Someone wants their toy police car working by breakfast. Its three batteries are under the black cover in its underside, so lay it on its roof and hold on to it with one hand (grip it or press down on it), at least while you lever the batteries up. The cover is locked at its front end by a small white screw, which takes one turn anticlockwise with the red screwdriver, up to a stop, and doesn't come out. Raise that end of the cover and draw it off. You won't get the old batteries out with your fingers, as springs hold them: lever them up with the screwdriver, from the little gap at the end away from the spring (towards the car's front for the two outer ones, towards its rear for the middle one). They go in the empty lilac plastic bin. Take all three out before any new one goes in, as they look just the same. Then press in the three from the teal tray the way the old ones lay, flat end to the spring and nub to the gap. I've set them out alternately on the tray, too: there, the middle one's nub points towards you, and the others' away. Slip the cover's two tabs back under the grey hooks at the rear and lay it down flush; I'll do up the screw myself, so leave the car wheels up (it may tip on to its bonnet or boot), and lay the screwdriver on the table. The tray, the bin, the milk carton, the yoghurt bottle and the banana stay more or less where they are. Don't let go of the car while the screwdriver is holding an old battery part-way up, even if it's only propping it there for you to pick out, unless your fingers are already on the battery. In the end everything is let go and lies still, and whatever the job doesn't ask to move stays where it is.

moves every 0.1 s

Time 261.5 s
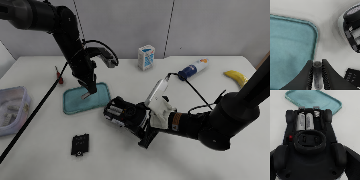C549 R499601312425549545547492588080 L465595334517598491545484412012

L539477481510540488490
L538480480510540488490
L538482480510540488490
L538487480511539487490
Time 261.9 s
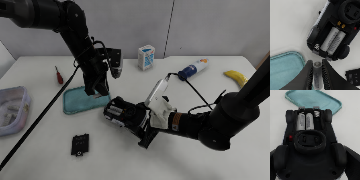C549 R499601312425549545547492588080 L478590327526596490499490401013

L538492480511539487490
L534497483510535488490
L530500485509532489490
L521508490506522492490
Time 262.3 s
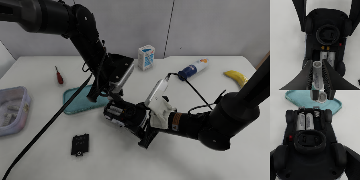C549 R499601312425549545547492588080 L489589321534593488460503408013

L514516494504513495490
L507513498502505498490
L504506500
L502500500
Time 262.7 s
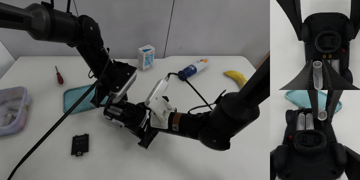C549 R499601312425549545547492588080 L491593321536593488454506412013

hold
hold
L501499499
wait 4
L501503499
L501506498501501499490
L501509498
L501510499
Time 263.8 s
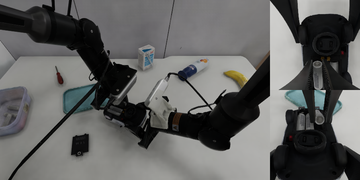C549 R499601312425549545547492588080 L491595320536592488453507412013

L501509501
L501510501
L500507500
L500505500
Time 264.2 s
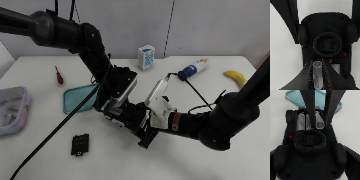C549 R499601312425549545547492588080 L492597320537592488453507412013

L500503500
L500503500
L499502500
L499502499
L499502499
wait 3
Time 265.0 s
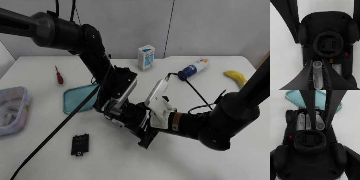C549 R499601312425549545547492588080 L492597320537592489453508412013

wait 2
L497501502501500501490
L495502504501500502490
L492503505501500503490
L490504507502500504490
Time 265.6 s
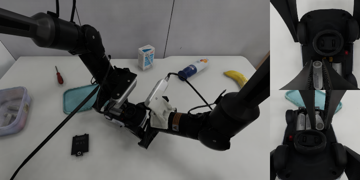C549 R499601312425549545547492588080 L491598320536593489452508412013

L489504508502499504490
L488504509502499504490
L489503508502499503490
L491502507502499503490
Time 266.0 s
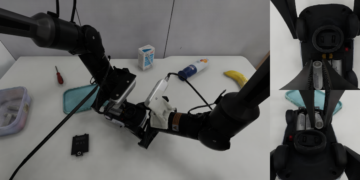C549 R499601312425549544547492588080 L490598321534593490452508413013

L492502506
L492502506
L492502505
L492502505
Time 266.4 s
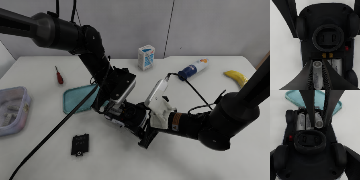C549 R499601312425549544547492588080 L490598321534594490452508412012

L493502505
L494501504
L494501504
L495501503
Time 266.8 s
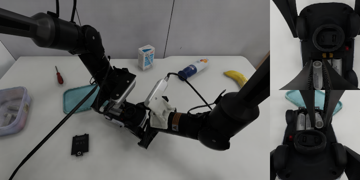C549 R499601312425549544547492588080 L490598321533594490453508412013

L495501504
L495501504
L495501503
L495501504
L495501503
L495501503
L496501503
L496501503
L495501503
L496503503502500504490
L498504503504499508490
L499506502505499510490
L499506503506498511490
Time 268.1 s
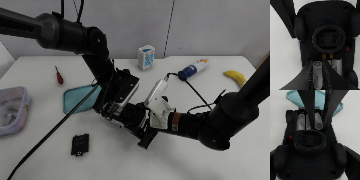C549 R498601312425549544546492588080 L490599321526596494452507412013

L499505504505499507490
L499504503503499504490
L503503501
L506503499
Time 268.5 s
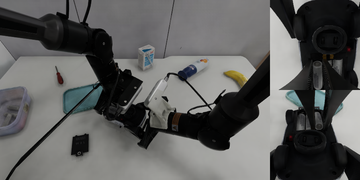C549 R498601312425549544546492588080 L490599321521598497453508412013

L506503499
L505503499
L505502499
L505502499
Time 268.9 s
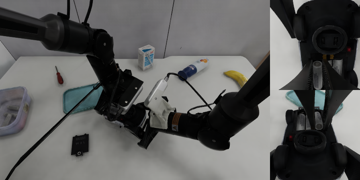C549 R498601312425549544547492588080 L490599321521598498453508412013

L505503499
L505502499
L505502499
L505502499
L504502499
L503502499
